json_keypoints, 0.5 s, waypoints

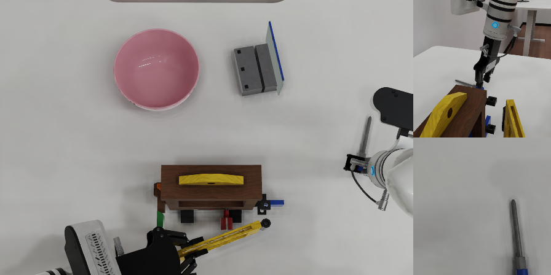R 363 -263 38, 21 -6 -98, -27 -96 0, 29. L 224 20 128, 30 -81 -50, -94 -35 0, 11. Camera 165 5 950, 27 0 -96, 0 -100 0
{"right": {"points": [337.8, -255.8, 155.0, 369.8, -239.5, 38.0, 356.8, -286.4, 38.0]}, "left": {"points": [187.4, 117.3, 188.5, 209.6, 14.9, 127.9, 238.5, 25.8, 128.0]}}

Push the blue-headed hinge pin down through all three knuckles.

{"right": {"points": [346.2, -257.2, 131.2, 378.0, -240.7, 14.1, 365.4, -287.9, 14.3]}, "left": {"points": [187.6, 117.5, 188.4, 214.8, 17.0, 127.9, 233.5, 24.0, 127.9]}}
